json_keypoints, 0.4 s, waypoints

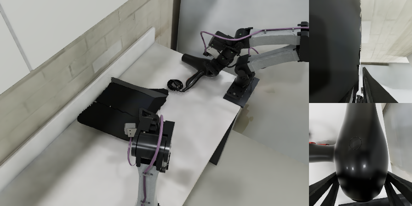R 143 -386 55, 36 -5 -93, -18 -98 -2, 78. L 248 62 133, 85 -52 -5, 4 -3 100, 10. Camera -146 564 974, 35 -52 -78, -83 -56 0
{"right": {"points": [100.6, -380.3, 166.8, 152.3, -338.0, 55.7, 134.7, -434.1, 54.0]}, "left": {"points": [145.2, 123.8, 138.7, 248.3, 61.3, 147.7, 247.2, 62.2, 118.1]}}

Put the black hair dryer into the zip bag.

{"right": {"points": [94.4, -386.9, 199.0, 159.1, -354.6, 99.1, 149.3, -409.8, 91.0]}, "left": {"points": [145.2, 123.9, 138.8, 248.3, 61.6, 144.8, 247.4, 62.3, 121.2]}}
